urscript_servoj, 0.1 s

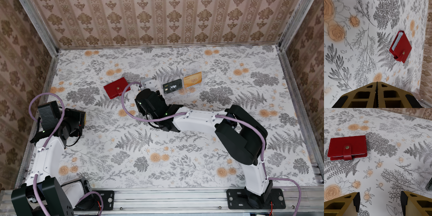R joints 54 114 76 2 27 18, 372 86 117, 78 32 -53, 38 -92 0, 45. L joints 18 61 32 -19 22 -65, 293 334 109, 70 -17 -69, 67 -19 72, 0. Camera -162 -1 947, 50 3 -86, 0 -100 -3
servoj([0.9493, 1.9902, 1.3211, 0.0421, 0.4657, 0.3207]) # right
rq_move(133) # right
servoj([0.3148, 1.0694, 0.5667, -0.3368, 0.3852, -1.1387]) # left
rq_move(255) # left

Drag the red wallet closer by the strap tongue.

servoj([0.9561, 2.1525, 1.5218, 0.0052, 0.4523, 0.3029]) # right
rq_move(134) # right
servoj([0.3067, 1.0519, 0.5941, -0.3636, 0.4094, -1.1729]) # left
rq_move(254) # left
